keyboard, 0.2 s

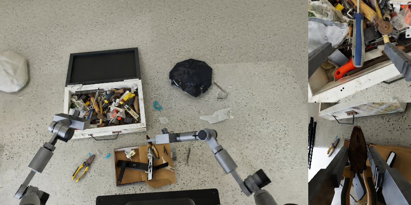R -30 1273 437, -78 62 13, 62 72 29, 26. L -408 1285 572, 14 85 51, 97 0 -26, 70. Camera 1428, -1 89 46, 100 1 0

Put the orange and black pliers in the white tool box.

R> d2 r53 w19 k10 e11 j15 x26
